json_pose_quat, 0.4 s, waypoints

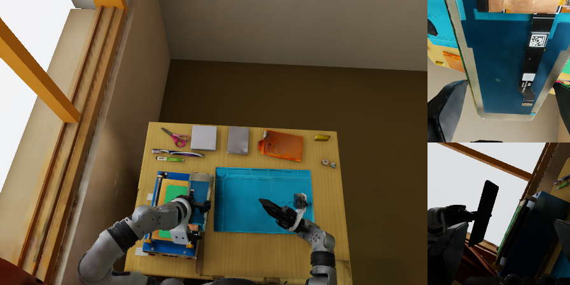R 287 -94 133, 40 89 23, 44 3 -90, 81. L 261 108 198, 43 -32 -84, 12 95 -30, 76. Camera 48 44 1086, 41 3 -91, 7 -100 0
{"right": {"position": [0.287, -0.094, 0.133], "rotation": [0.719, -0.621, 0.010, -0.313], "gripper": 0.081}, "left": {"position": [0.261, 0.108, 0.198], "rotation": [0.229, 0.026, 0.960, -0.161], "gripper": 0.076}}

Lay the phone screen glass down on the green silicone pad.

{"right": {"position": [0.294, -0.112, 0.121], "rotation": [0.667, -0.663, 0.007, -0.339]}, "left": {"position": [0.244, 0.176, 0.145], "rotation": [0.164, 0.018, 0.986, -0.029], "gripper": 0.065}}
